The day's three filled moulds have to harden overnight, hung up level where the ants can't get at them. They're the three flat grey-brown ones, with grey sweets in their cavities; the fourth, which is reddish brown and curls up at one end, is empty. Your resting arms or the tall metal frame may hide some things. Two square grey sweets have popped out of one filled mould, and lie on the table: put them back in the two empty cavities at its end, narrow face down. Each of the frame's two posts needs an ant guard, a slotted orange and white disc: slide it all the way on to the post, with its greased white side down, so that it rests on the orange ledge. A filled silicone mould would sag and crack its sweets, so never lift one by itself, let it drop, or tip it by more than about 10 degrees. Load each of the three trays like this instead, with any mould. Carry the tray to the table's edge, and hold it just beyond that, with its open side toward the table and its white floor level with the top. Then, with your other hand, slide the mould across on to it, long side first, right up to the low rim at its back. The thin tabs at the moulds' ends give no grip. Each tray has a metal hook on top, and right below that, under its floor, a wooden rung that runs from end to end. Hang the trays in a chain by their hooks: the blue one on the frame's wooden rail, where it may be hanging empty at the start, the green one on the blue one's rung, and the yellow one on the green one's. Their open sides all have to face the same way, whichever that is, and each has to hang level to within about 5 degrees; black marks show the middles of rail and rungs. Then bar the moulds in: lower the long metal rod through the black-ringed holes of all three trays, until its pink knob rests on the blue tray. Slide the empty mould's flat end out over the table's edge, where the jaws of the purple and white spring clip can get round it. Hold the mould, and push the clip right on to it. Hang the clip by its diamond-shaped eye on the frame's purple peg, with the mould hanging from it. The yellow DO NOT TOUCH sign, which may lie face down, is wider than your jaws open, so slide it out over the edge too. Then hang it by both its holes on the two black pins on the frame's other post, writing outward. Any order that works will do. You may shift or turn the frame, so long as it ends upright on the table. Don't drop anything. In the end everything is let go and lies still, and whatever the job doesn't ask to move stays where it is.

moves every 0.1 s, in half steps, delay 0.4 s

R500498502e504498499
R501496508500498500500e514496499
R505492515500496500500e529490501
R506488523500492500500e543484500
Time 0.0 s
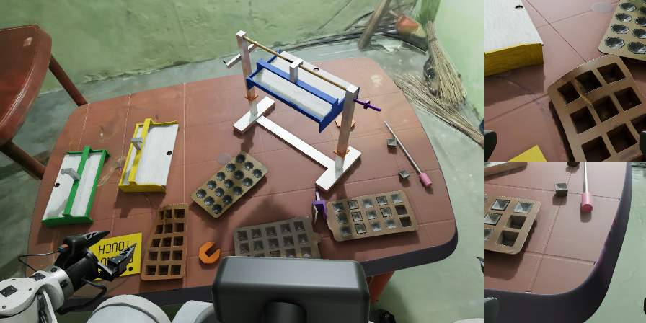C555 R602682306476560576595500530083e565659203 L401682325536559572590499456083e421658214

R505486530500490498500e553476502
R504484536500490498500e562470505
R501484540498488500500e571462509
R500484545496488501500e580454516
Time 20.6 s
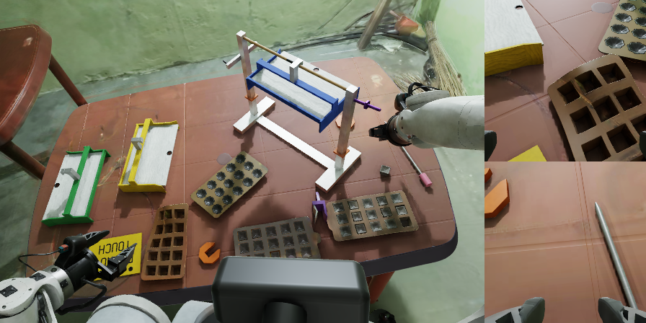C555 R571692393497585552600501505033e585583304 L401682325536559572590499456083e421658214

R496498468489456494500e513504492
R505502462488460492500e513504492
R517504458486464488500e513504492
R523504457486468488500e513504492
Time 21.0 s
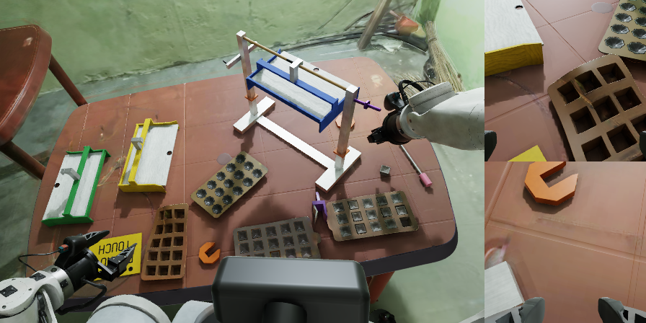C555 R565691390481587547592499539033e587584302 L401682325536559572590499456083e421658214

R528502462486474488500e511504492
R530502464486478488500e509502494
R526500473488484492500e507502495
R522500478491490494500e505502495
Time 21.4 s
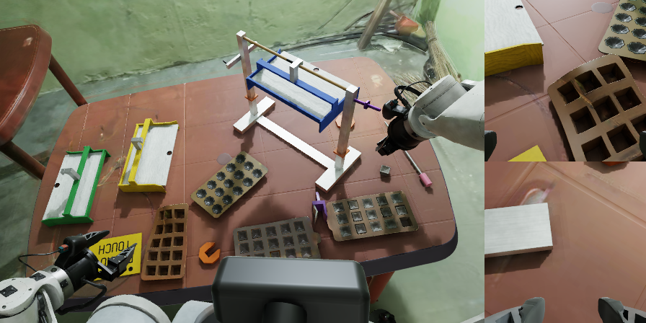C555 R567692382476592531577498564033e590585300 L401682325536559572590499456083e421658214

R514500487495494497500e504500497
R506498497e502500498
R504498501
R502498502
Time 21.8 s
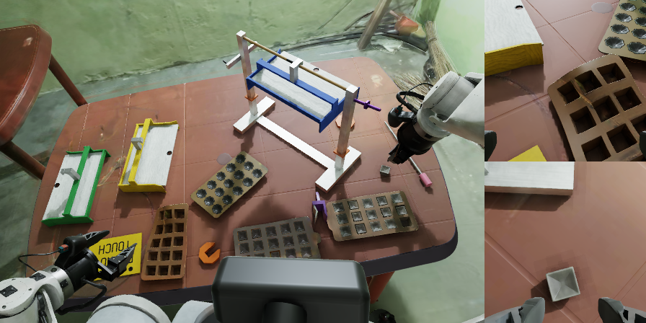C555 R572692374479596518566500575033e592585299 L401682325536559572590499456083e421658214

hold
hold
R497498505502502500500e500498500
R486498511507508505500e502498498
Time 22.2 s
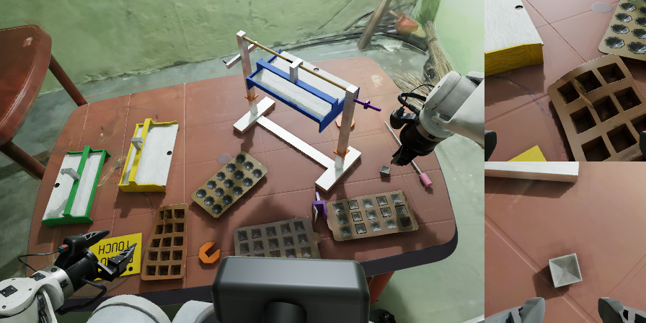C555 R573692373480597516565501576033e592585299 L401682325536559572590499456083e421658214

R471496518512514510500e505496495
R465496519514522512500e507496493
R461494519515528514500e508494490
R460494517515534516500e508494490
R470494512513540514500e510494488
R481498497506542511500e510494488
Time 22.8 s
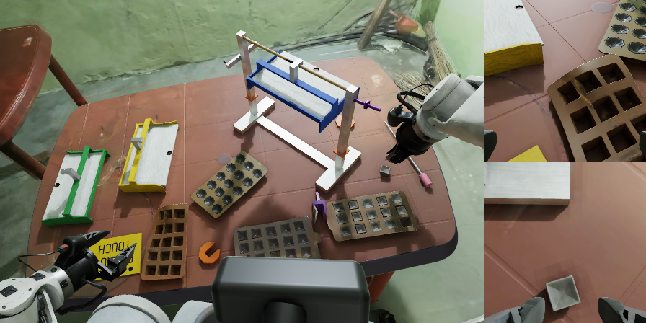C555 R570692376478594524571499570033e593585298 L401682325536559572590499456083e421658214

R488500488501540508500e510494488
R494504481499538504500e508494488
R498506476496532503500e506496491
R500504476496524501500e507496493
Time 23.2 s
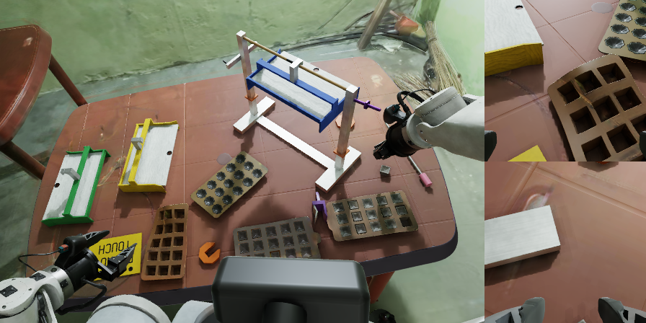C555 R564691379478589540588500548033e594584296 L401682325536559572590499456083e421658214

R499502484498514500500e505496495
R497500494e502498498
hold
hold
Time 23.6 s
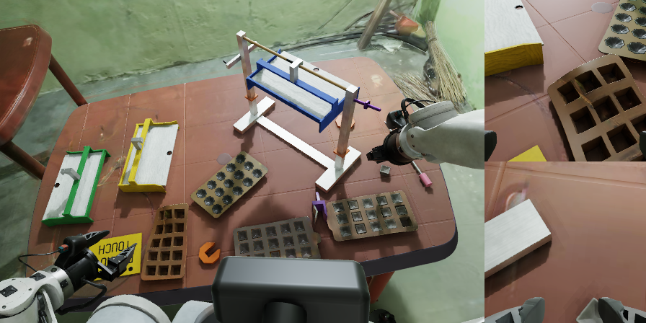C555 R564692376487589543597503523033e596583294 L401682325536559572590499456083e421658214

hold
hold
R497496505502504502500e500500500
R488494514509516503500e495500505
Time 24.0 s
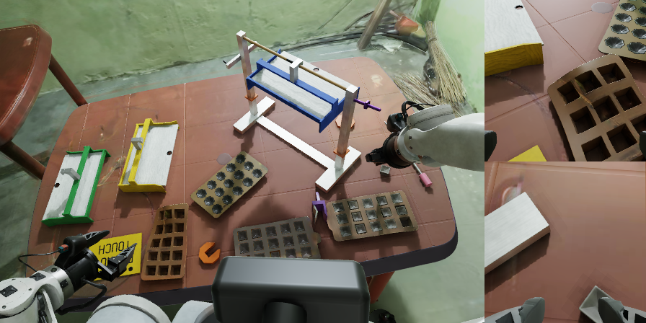C555 R564693374488590543598503519033e596583294 L401682325536559572590499456083e421658214

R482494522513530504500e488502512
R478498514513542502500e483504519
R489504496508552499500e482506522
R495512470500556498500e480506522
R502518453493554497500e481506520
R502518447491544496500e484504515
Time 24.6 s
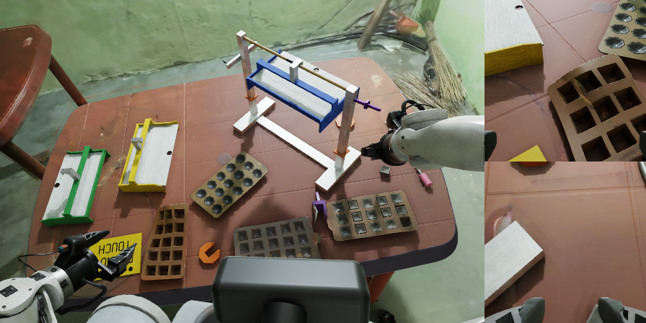C555 R563691378496586551600504502033e595583295 L401682325536559572590499456083e421658214

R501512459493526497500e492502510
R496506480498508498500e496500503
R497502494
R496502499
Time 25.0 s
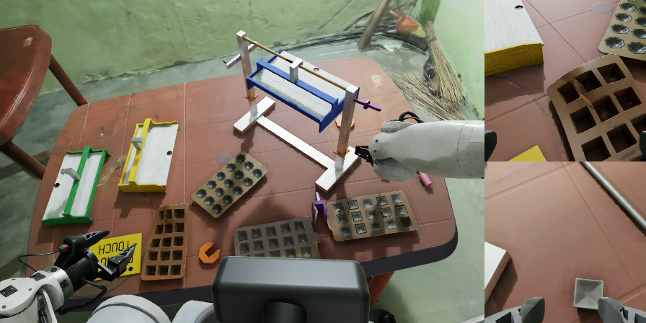C555 R564693372519586548592501462033e591584299 L401682325536559572590499456083e421658214

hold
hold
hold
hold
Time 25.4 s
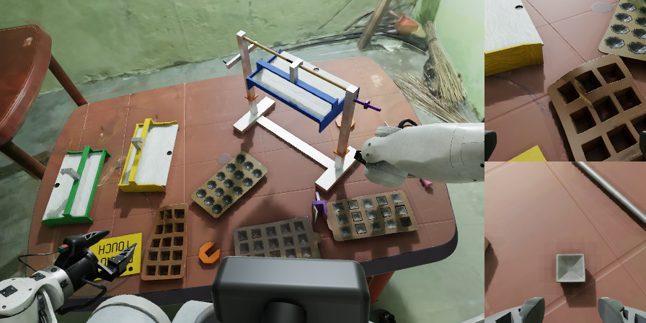C555 R564694368523586545589500455033e590584300 L401682325536559572590499456083e421658214

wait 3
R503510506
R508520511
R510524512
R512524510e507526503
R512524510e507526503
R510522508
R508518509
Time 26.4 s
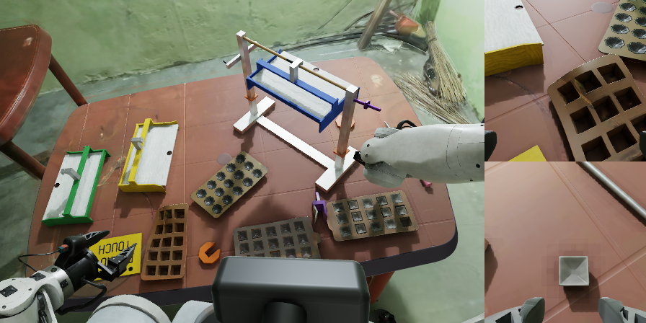C555 R564697370523586545589500455033e590586301 L401682325536559572590499456083e421658214

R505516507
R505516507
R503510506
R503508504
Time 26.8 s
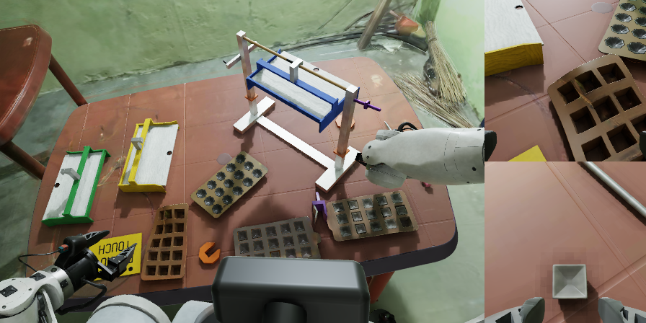C555 R566701372523586545589500455033e590590302 L401682325536559572590499456083e421658214

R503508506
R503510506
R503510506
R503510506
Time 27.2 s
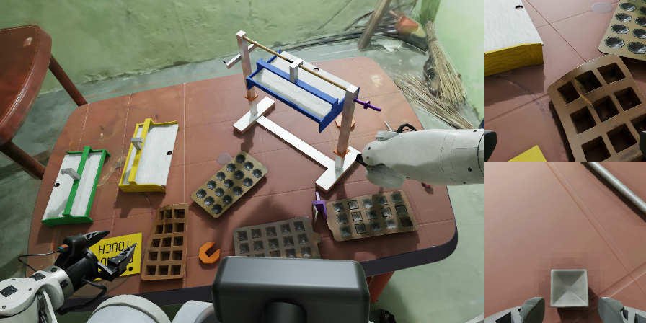C555 R567704373523586545589500455033e589592303 L401682325536559572590499456083e421658214

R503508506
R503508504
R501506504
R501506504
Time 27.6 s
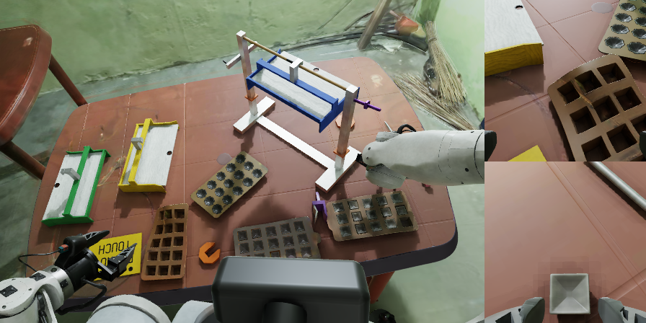C555 R568705374523586545589500455033e589593304 L401682325536559572590499456083e421658214

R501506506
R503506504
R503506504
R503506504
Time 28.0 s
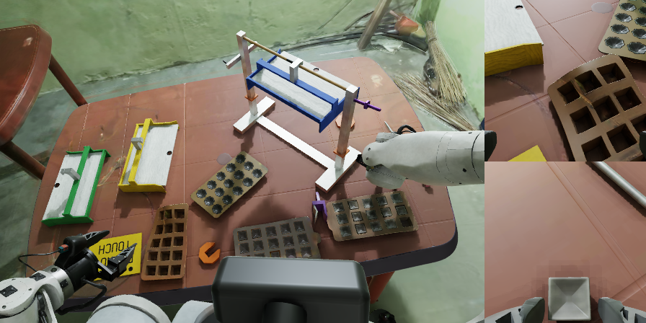C555 R568707374523586545589499455033e589594304 L401682325536559572590499456083e421658214

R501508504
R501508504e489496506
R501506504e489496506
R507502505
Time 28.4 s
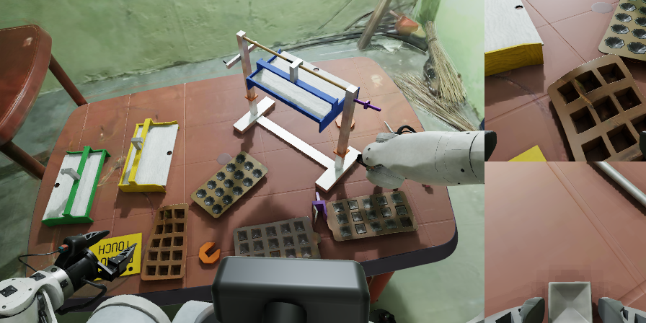C555 R568708375523586545589500455033e588595305 L401682325536559572590499456083e421658214

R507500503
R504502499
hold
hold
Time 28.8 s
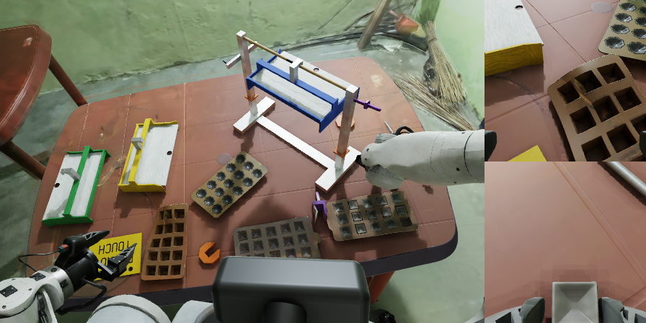C555 R568709376523586545589500455033e587595306 L401682325536559572590499456083e421658214

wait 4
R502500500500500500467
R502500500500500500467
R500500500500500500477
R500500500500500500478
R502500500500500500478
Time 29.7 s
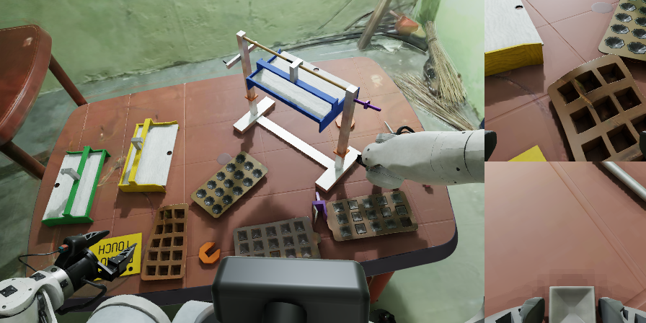C555 R569709376523586545589500455028e587595306 L401682325536559572590499456083e421658214

R500488500
R500476500
R500468500
R500466500
R498468500
R498470500
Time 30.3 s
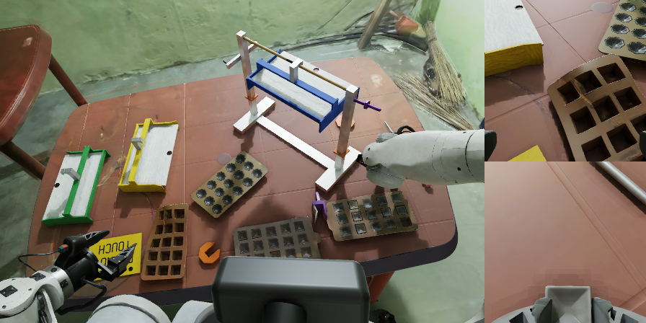C555 R569708376523586545589500455023e587594305 L401682325536559572590499456083e421658214

R498482500
R498492502
hold
hold
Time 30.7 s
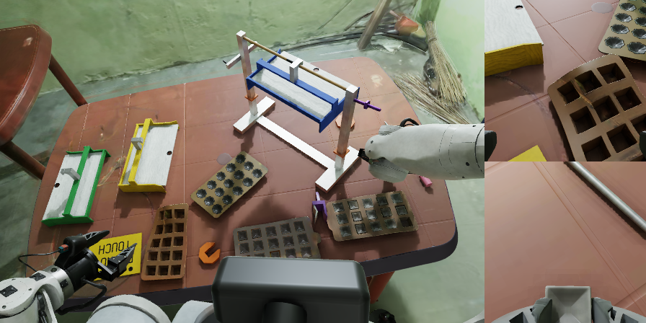C555 R569702376523586545589500455023e588591304 L401682325536559572590499456083e421658214

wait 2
R506494497e503494495
R525488489501490496490e514482485
R548482475504480489490e525470469
R563478454503474485490e535458455
R559478432500468488490e540452440
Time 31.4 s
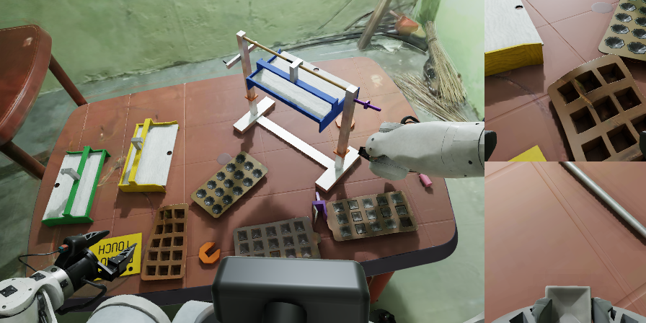C555 R569701376523586545589500455023e589589303 L401682325536559572590499456083e421658214

R545484411497464492490e544452429
R523492394495464497490e543460423
R495500385492466503490e539468422
R469502386492468510490e535478426
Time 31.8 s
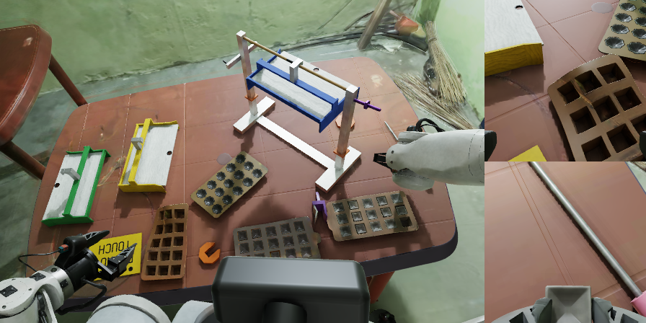C555 R578697370521583551595494470023e594583296 L401682325536559572590499456083e421658214

R455502398494472513490e529486434
R455502421496480513490e521494449
R469500451497488509490e513498469
R484500479499494504490e504498487
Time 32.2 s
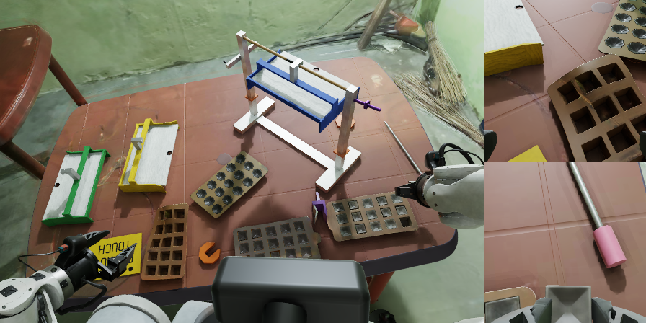C555 R581695350508585552600493496023e602576281 L401682325536559572590499456083e421658214

R495500493
hold
hold
hold
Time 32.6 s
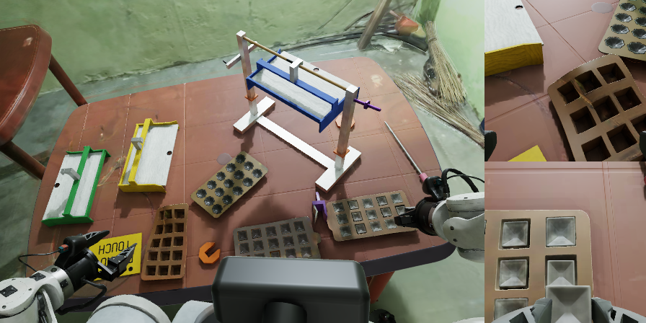C555 R573695337496586551600500509023e606574272 L401682325536559572590499456083e421658214

R500514498
R500524500
R500530500
R500530502
R500530502
R502522502
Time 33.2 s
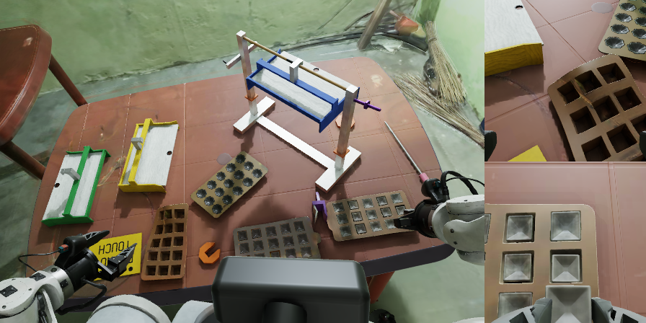C555 R573697336495586550599500510023e606575273 L401682325536559572590499456083e421658214

R502514500
R500508502
R500508502
R503508504
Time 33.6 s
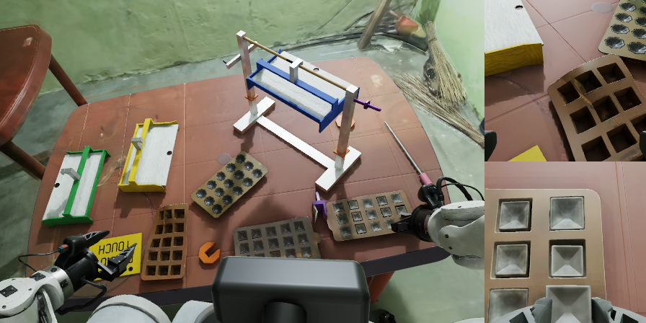C555 R573703336495586550599500510023e607579276 L401682325536559572590499456083e421658214

R502508502
R501508504
R500506502500500500514
R503502504500500500507
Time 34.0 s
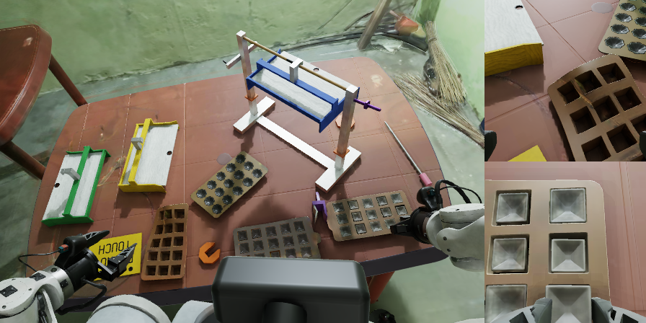C555 R573705336495586550599500510023e607581278 L401682325536559572590499456083e421658214

R501500504500500500505
hold
hold
hold
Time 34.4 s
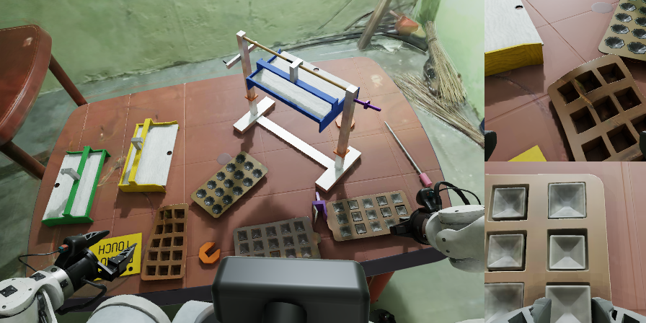C555 R573706336495586550599500510027e607582278 L401682325536559572590499456083e421658214

hold
R502488500
R502476500
R498470500
R498470498
R498470498
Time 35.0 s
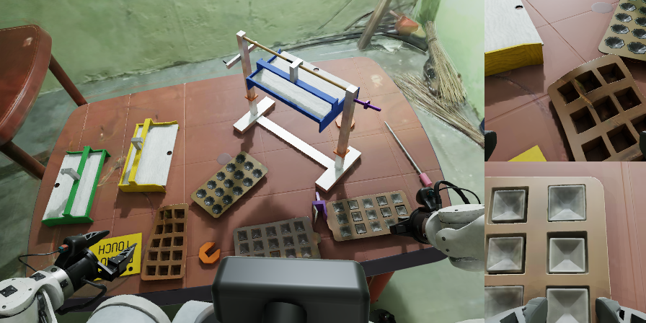C555 R573706336495587550599500510030e607582278 L401682325536559572590499456083e421658214

R498470498
R498476498
R500488498
hold
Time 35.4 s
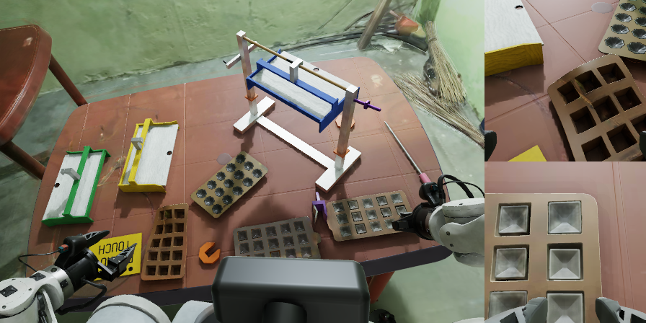C555 R573701336495587550599500510030e607578275 L401682325536559572590499456083e421658214

hold
hold
hold
hold
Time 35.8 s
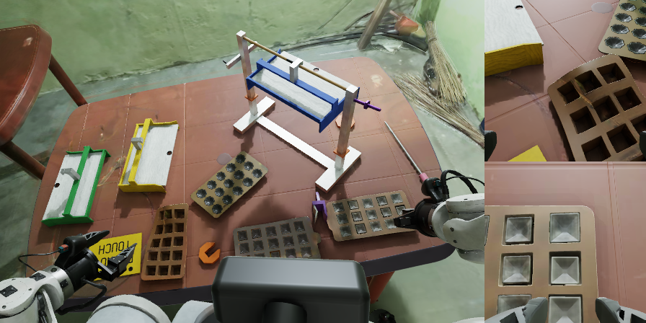C555 R573696336495586550600500510030e607575272 L401682325536559572590499456083e421658214

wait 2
R505496507502502500500e503502493
R524486522508504501500e514508475
R548472542517506503500e527518448
R571462554521510504500e535532426
R580460561523510506500e539550414
R576464561526510509500e539572412
R565476557526508511500e532592419
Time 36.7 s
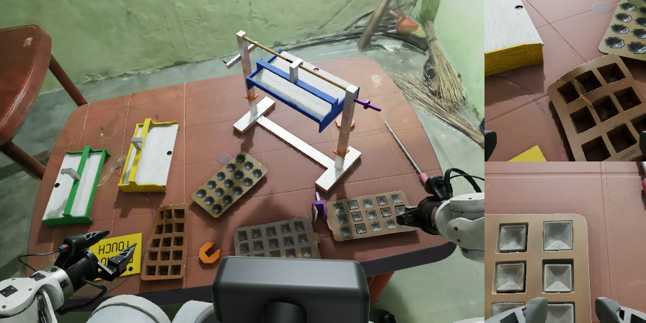C555 R576694339495585553600501509030e608577268 L401682325536559572590499456083e421658214

R543490555525504514500e523610437
R515504558521500514500e513620459
R483512562517494515500e501624484
R459514564515490514500e493616507
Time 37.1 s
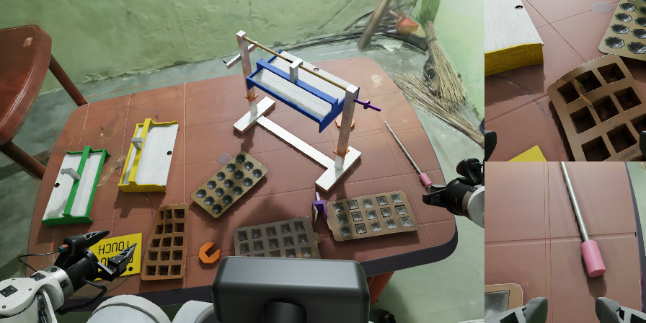C555 R589688350493574566600505505030e616588253 L401682325536559572590499456083e421658214

R443514565512486510500e486600523
R435510559510486508500e483580531
R443504547507488507500e483558531
R465500531505492503500e489534520
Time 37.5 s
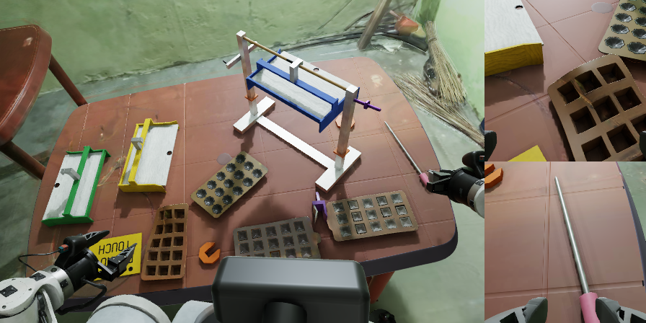C555 R589690361484564575599514509030e618611246 L401682325536559572590499456083e421658214

R490500514e496512509
R501500504
hold
hold
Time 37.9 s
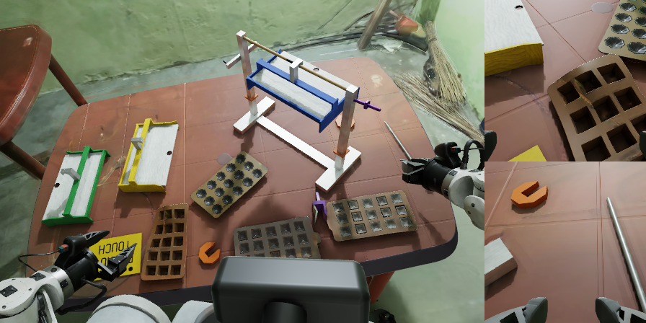C555 R577691371473558577596518520030e615626250 L401682325536559572590499456083e421658214

hold
R504506509502502500500e497508505
R504524532502506502500e488530523
R493548560502510502500e472554550
R473560586502510500500e457566579
R444558608503506495500e441562602
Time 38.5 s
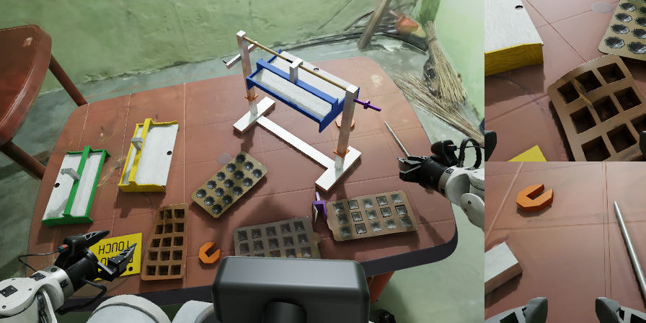C555 R576692372473558577596518521030e614629253 L401682325536559572590499456083e421658214

R422544620504500489500e428548621
R408522622507494482500e423526624
R413498613509492480500e425504613
R429482592511492480500e437492591
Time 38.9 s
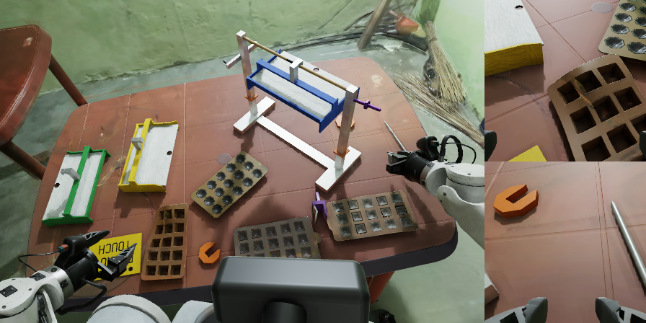C555 R573702385477557579597517515030e608638264 L401682325536559572590499456083e421658214

R458482560507496484500e459490556
R484492525503498493500e482494524
R501498506
R502502500
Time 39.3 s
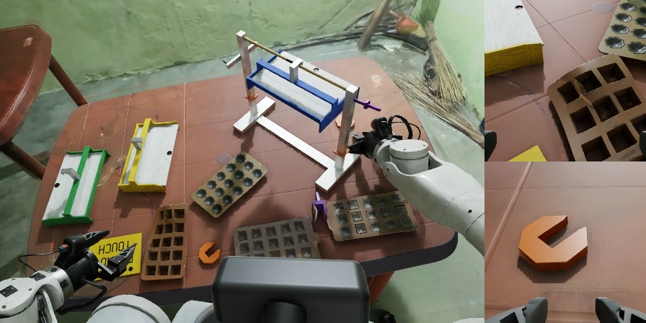C555 R555706408480555581598505520030e594644285 L401682325536559572590499456083e421658214

hold
hold
hold
R501506508500502500540
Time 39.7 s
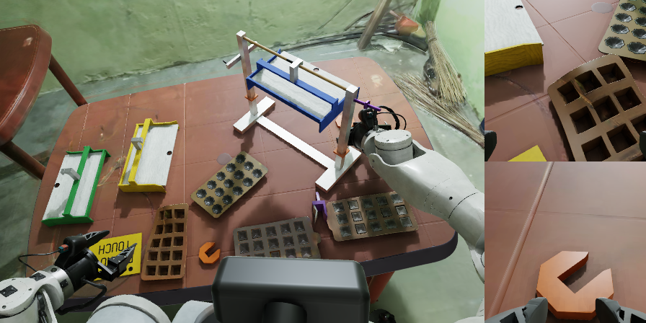C555 R551704413481554582598500522030e589642291 L401682325536559572590499456083e421658214

R501512516500502500540
R497512519500500500529
R499510516500500500510
R501508516
R500508512
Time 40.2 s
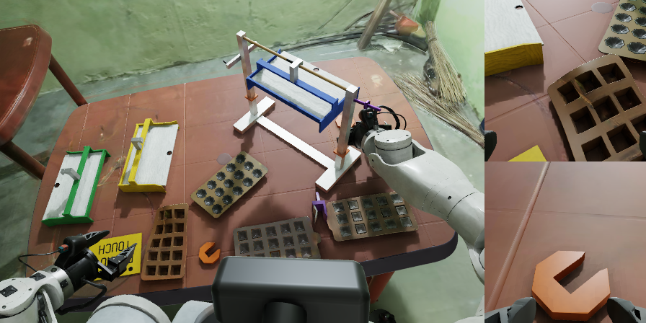C555 R552705414482554582598500521052e588643292 L401682325536559572590499456083e421658214

R498506513
R496506511
R496506511
R497506509
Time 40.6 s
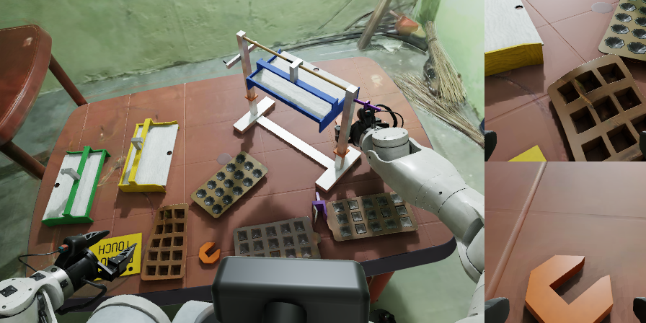C555 R551707417482555582598500521071e585643295 L401682325536559572590499456083e421658214

R497506509
R497504509
R497504509
R497502507
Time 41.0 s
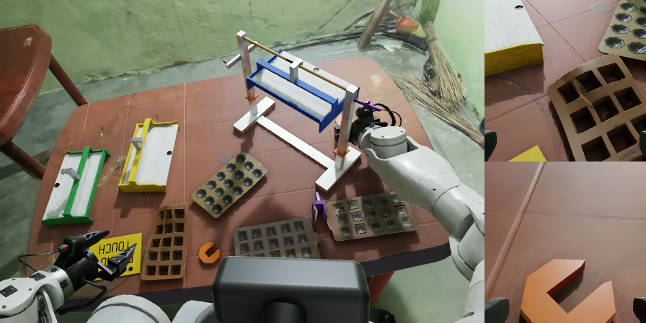C555 R551708419482555582598500521071e582643297 L401682325536559572590499456083e421658214

R497502507
R497502507
R497504507
R497504507
